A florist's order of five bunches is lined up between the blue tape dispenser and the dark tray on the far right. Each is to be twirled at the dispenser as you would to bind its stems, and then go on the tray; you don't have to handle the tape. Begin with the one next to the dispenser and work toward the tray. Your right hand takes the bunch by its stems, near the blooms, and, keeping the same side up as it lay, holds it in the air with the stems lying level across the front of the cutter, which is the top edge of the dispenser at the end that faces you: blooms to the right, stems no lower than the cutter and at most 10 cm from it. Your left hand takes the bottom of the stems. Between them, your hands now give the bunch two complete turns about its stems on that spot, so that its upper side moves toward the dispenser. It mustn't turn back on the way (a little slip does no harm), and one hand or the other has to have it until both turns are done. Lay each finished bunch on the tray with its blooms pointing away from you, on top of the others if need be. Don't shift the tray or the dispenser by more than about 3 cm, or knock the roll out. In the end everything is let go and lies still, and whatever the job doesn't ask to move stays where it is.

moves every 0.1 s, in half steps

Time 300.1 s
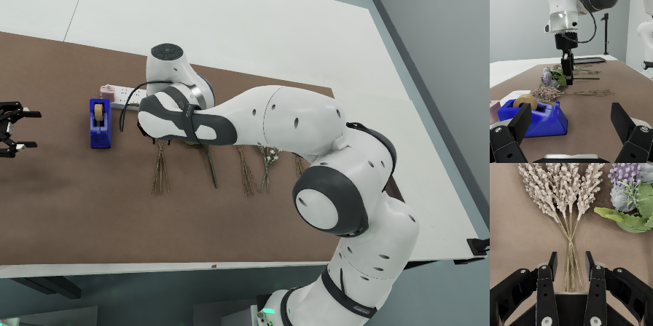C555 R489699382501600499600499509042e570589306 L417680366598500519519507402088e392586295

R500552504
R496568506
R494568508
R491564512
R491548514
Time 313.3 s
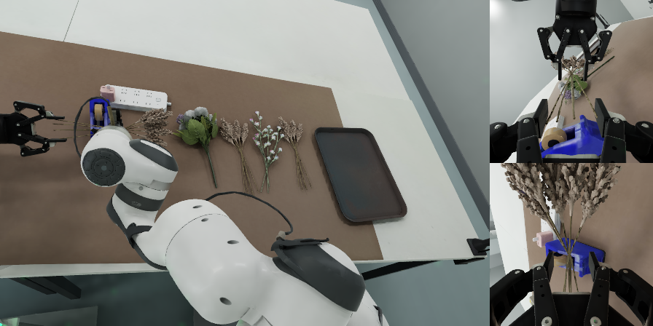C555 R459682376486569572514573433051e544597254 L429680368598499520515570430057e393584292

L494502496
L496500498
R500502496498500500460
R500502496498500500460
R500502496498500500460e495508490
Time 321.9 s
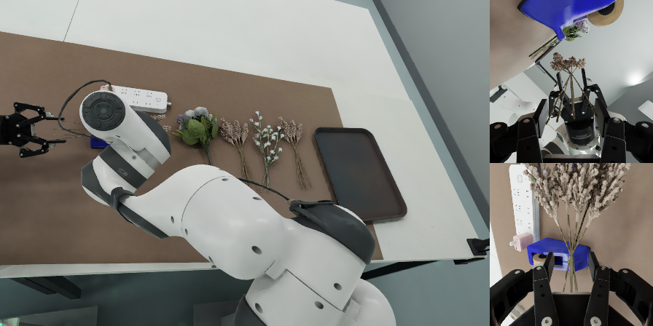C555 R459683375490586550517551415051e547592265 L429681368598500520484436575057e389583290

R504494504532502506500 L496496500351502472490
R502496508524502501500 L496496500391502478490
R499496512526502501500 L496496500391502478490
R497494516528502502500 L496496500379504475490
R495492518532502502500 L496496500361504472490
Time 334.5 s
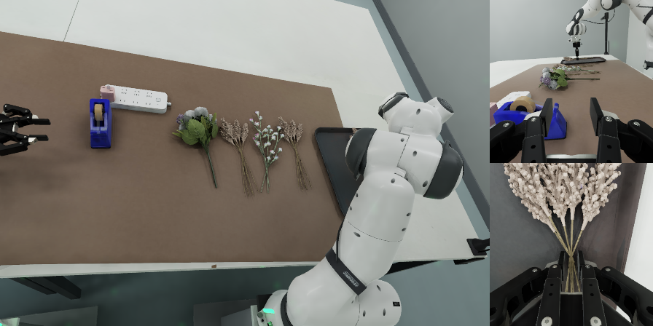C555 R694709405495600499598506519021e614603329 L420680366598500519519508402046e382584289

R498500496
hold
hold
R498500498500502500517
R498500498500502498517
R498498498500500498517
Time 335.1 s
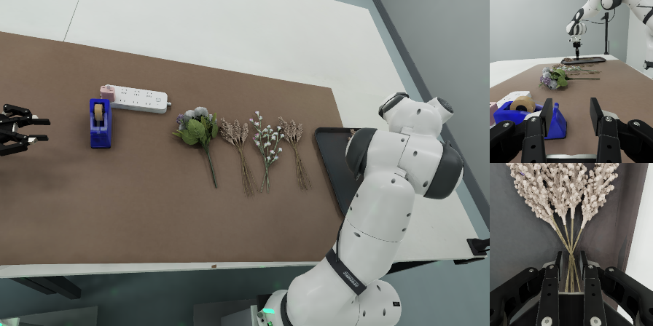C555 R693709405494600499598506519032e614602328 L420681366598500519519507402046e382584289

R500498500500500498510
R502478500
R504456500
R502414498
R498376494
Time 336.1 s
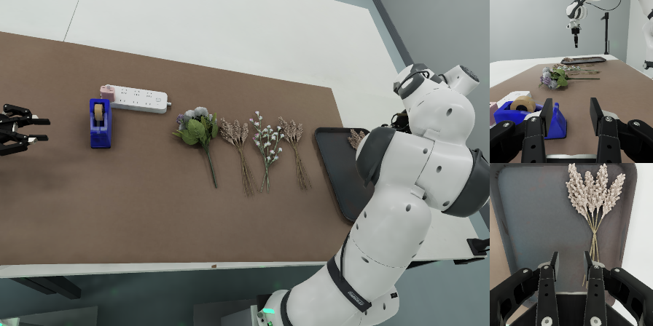C555 R677678404494600499598506518037e607587312 L419681366598500519519507402046e382584289

R320486454500496500500
R320500454504496498500e502428354
R322502454508494498500
R324498456510494499500
R322490458514492501500
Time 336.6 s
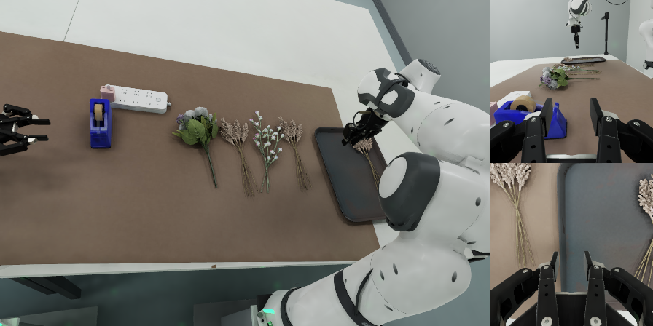C555 R642678396496600498598505521037e605576291 L419681366598500519519507402046e382584290

R324486460514492501500
R328486463516492499500
R332488465514494499500
R334488467514494499500
R337490469514494497500
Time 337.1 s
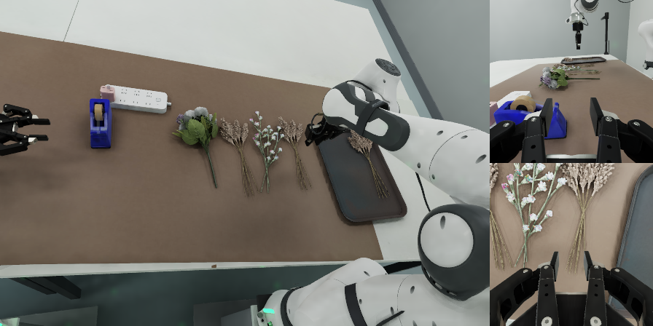C555 R609678390494600503597505525037e611573274 L419681366598500519519507402046e382584290

R339492471514494497500
R341492473512494497500
R341492475512496497500
R343492477512496495500
R341492479510498495500
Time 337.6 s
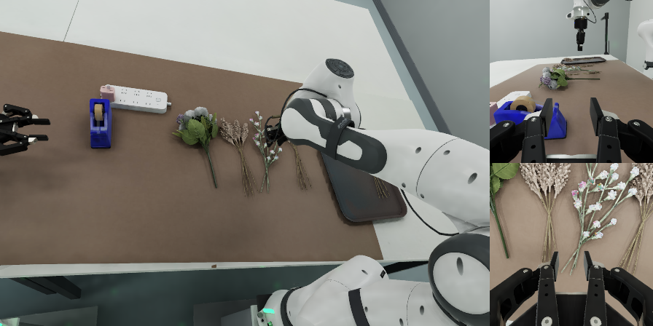C555 R575678382494599508595503530037e611572269 L419681366598500519519507402046e382584290

R341494481510498497500
R339494485508498496500
R340512491506500496500
R338530499504502496500
R365570517
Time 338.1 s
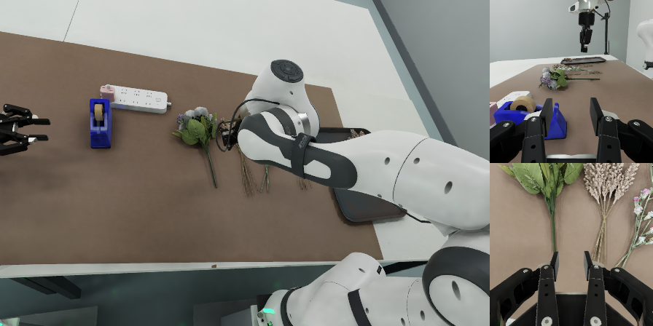C555 R540678373494599512594501533037e605572271 L420680366598500519519507402046e382584290

R388602532
R432610542
R461604546
R480568543
R486534537
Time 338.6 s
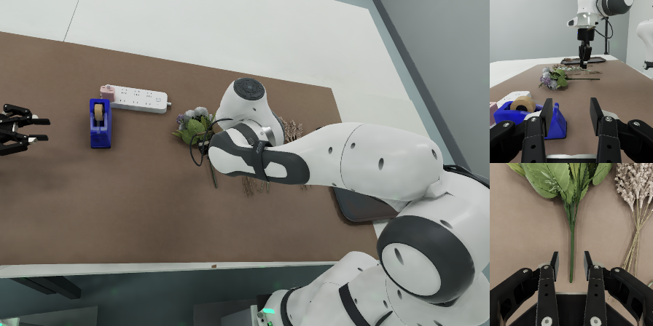C555 R530695374496599512594499533037e593574281 L420680366598500519519507402046e382584290

R488510531
R490500530
R495500526
R499506518
R503510512
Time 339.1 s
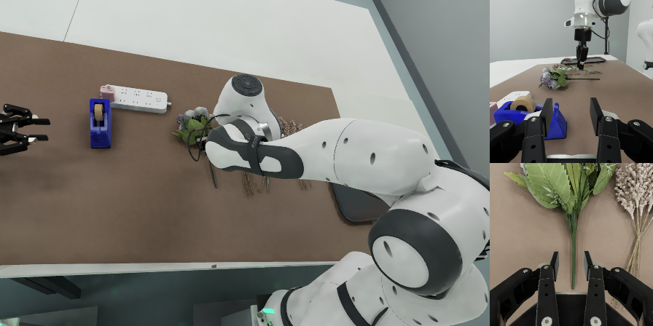C555 R528694377495599513595500531037e591574283 L420680366598500519519507402046e382584290

R504508504
R502504500
hold
R500496498
R500496498
R500496496
R502496496
R502498496
R502498496
R502496496
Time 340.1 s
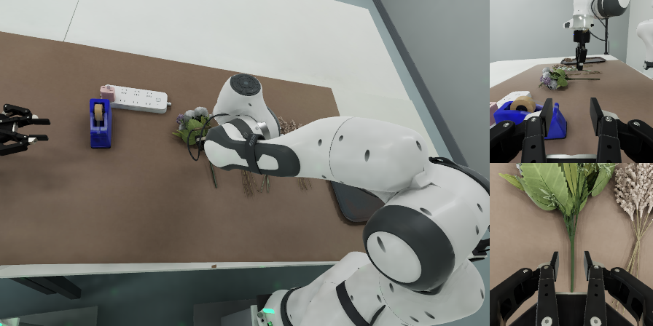C555 R528696378496599513595500531037e589575284 L420680366598500519519507402046e382584290

R502498496
R500518498
R500538502
R500564506
R499586512
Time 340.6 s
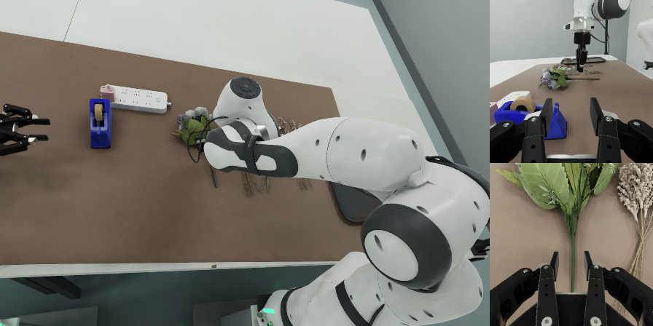C555 R528698378495599512595500532037e589575285 L420680366598500519519507402046e382584290

R499586514
R497578514
R497552512
R497530510
R498514508
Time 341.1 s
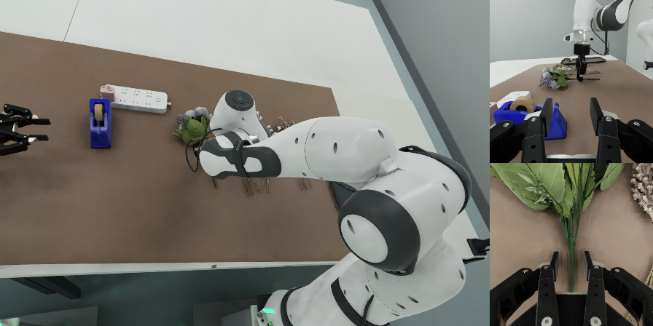C555 R528709379496599512595500531037e583577290 L420680366598500519519507402046e382584290

R496506508
R498506508
R498506506
R498506506
R498506504
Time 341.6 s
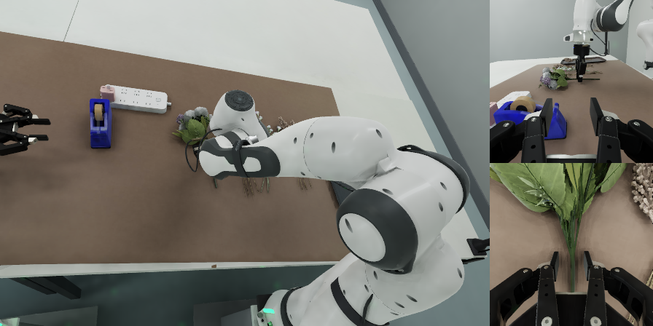C555 R528710379496599513595500531037e583578291 L420680366598500519519507402046e382584290

R500504504
hold
hold
hold
hold
hold
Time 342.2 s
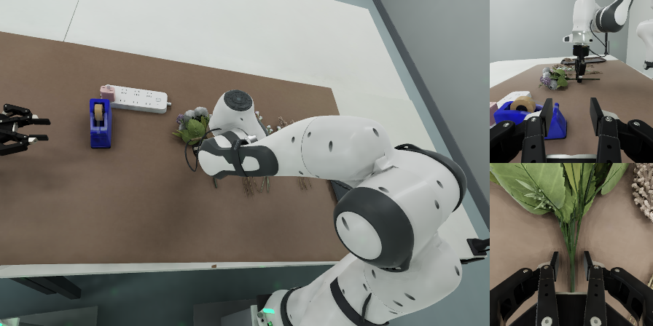C555 R528710380496599513595500531037e582578291 L420680366598500519519507402046e382584290

R500498498500500500463
R500498498500500500463
R500498498500500500463
R500498498500500500478
R500498498500500500491
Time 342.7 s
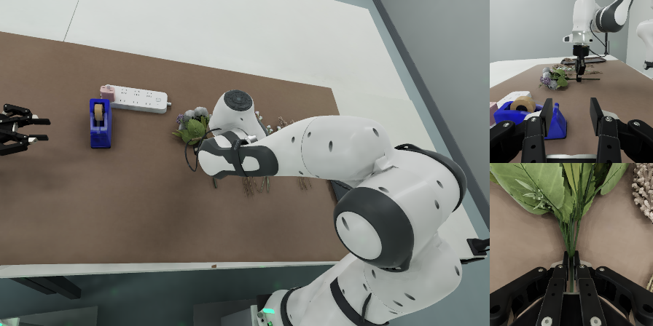C555 R528710380496599513595500531010e582578291 L420680366598500519519507402046e382584290

R500498498500500500491
R500480498500500500491
R500462498
R500424498
R500390494
R479356489498512500491
R457336486498522500491
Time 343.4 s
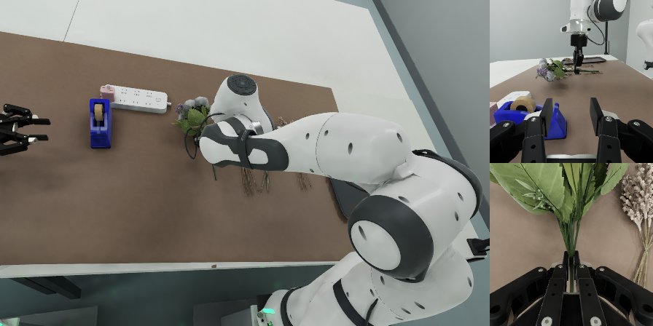C555 R526700381495599512595501531010e586576288 L420680366598500519519507402046e382584290

R421366482498550502491
R395406480498572502491
R389458484496586500491
R392492492496592498491
R400510503494596498491
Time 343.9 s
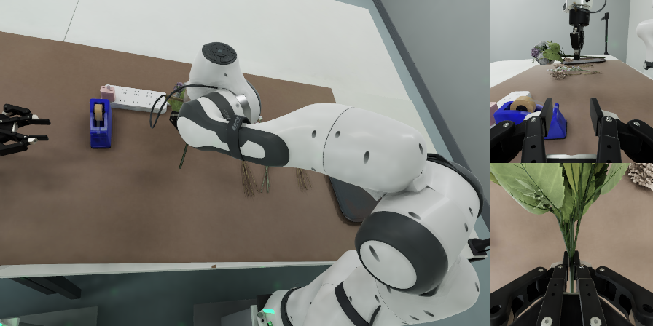C555 R506680377494599510598508484009e584576285 L420680366598500519519507402046e382584290

R403516509494598498491
R405514511494598500491
R403510507494598500491
R398508502494598502491
R394506498494600504491
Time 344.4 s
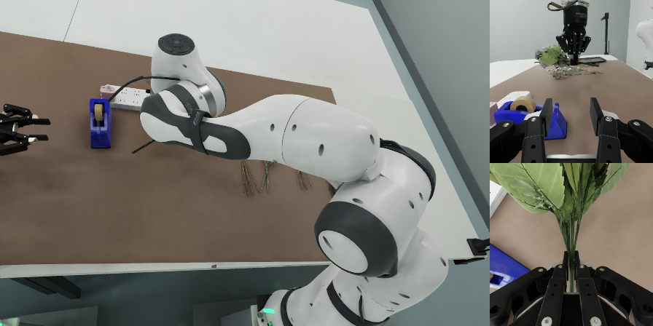C555 R488682377497600509570509429009e572581291 L420680366598500519519507402046e382584290

R380506493494600504491
R370506493494600504491
R358506490496580502491
R352506488496562498491
R372506491498538496491e414576533
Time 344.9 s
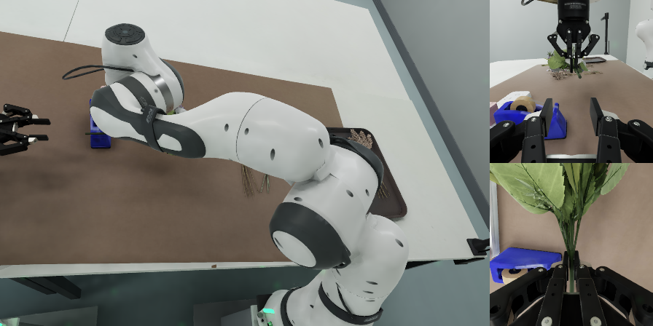C555 R466682373496600506529507405009e559589294 L420680366598500519519507402046e382584290

R394506494500524496491e426570530
R436504502500514496491
R469502508502510494491
R491500510502508494491
R502498506502508494491
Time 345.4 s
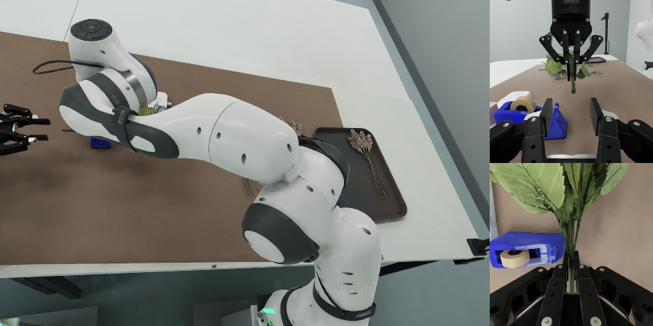C555 R453683372496600506523507403009e551597297 L420680366598500519519507402046e382584290

R504498504500508496491
R506498504500508494491
R504500504502506496491
R502502504
R500504502
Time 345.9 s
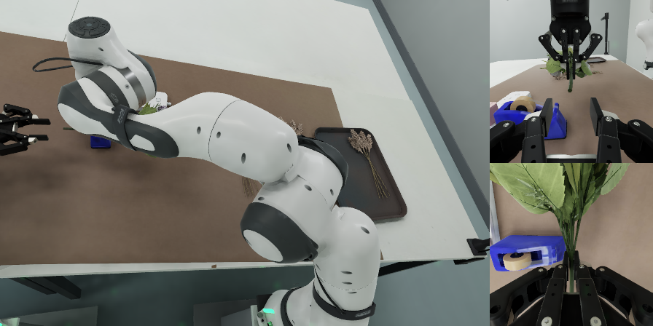C555 R453683373498600506519506402009e550598298 L420680366598500519519507402046e382584290

hold
hold
hold
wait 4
L518500503
L536500508
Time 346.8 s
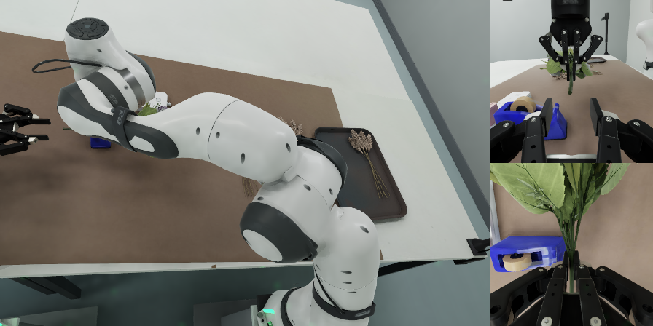C555 R453683373499600507519507402009e550598298 L420680366598499519519507402046e383584290

L559500511
L579504512
L582506510
L576504506
L548502501
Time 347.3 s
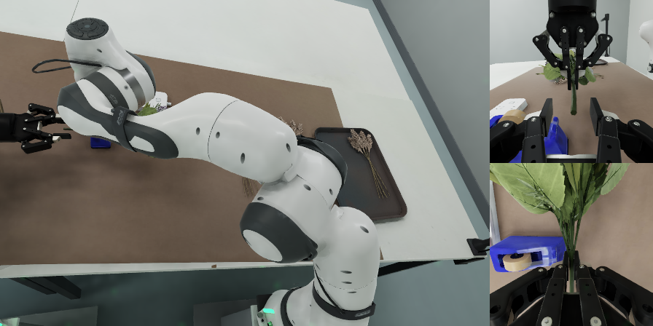C555 R453683373499600507519507402009e550598298 L433680370598499518518508402046e387584291

L522500495
L506500492
L500498492498496502500
L500498492
L500498492
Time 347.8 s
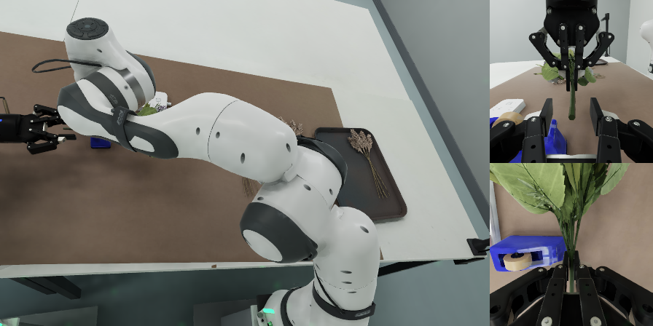C555 R453683373498600507519507402009e550598298 L435681370598499518518507402046e387584291

L500496494498498502460
L500492494500498502460
L498490496502498502460
L498490496502498502473
L498492498500500502490
